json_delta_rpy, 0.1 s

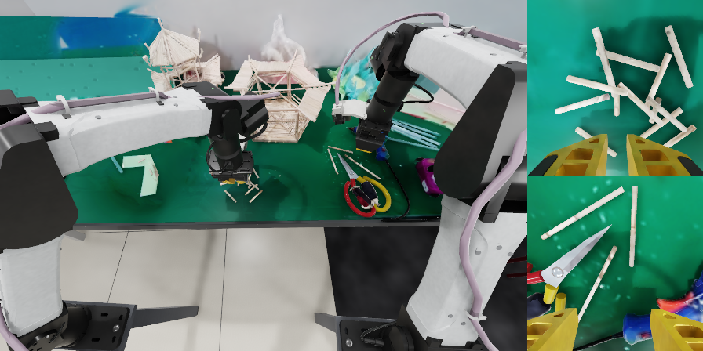R 435 -305 81, -2 3 -100, 96 -29 -3, 46. L 329 22 41, 0 0 -100, 2 -100 0, 12. Camera 60 -78 528, 50 5 -86, 5 -100 -3

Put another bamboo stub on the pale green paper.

{"right": {"position": {"x": 0.3, "y": 0.2, "z": 0.9}, "rotation": {"roll": 0.0, "pitch": -0.3, "yaw": 0.0}, "grip": 0.50}, "left": {"grip": 0.11}}
